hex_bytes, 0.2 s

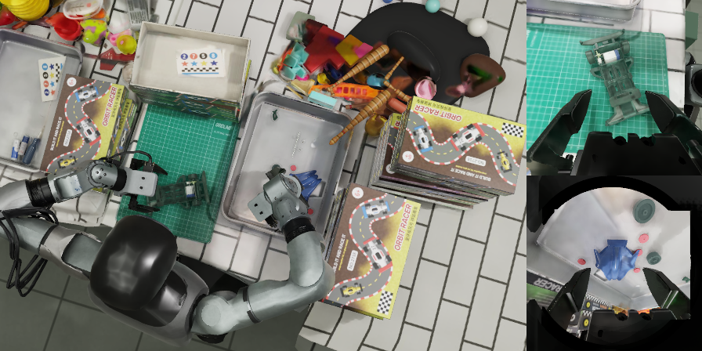R 71 1216 138, 20 97 12, -54 0 84, 77. L -231 1228 135, 65 74 -14, -20 -2 -98, 78. Camera 1256, 0 99 14, 100 0 0

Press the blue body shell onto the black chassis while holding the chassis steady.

8017FE82A80B7EF80C0F27E47FE82680080080010E
